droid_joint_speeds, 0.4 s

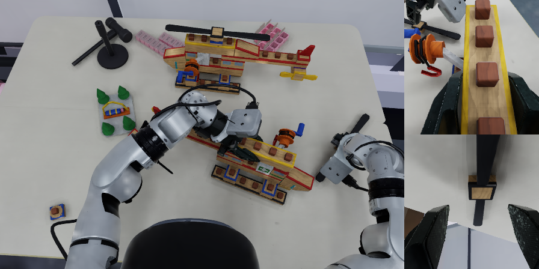R joints -45 -68 31 31 -63 -42 49, 328 -369 53, 36 -33 -87, 67 75 -2, 55. L joints -81 18 -52 32 -34 22 -69, 275 -119 154, -31 -79 -53, -94 35 1, 31. Camera 63 -5 700, 42 1 -91, 1 -100 0

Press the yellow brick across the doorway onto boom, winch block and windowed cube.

[0.00, 0.00, 0.00, 0.00, 0.00, 0.00, 0.00, 0.32, 0.02, 0.00, -0.01, 0.00, 0.01, -0.02, 0.01, 1.00]
